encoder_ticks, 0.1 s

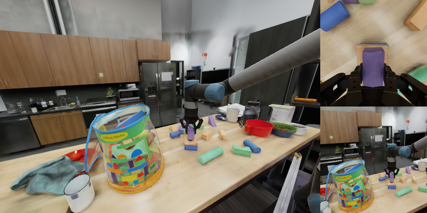R joints -183 -86 115 -120 -90 42, 480 110 107, 0 0 -100, -71 -70 0, 33. Camera 116 563 431, 80 -53 -27, -57 -82 -7
-34,1073,3361,684,1025,2529,33

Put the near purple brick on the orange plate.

-34,1086,3373,659,1025,2528,0
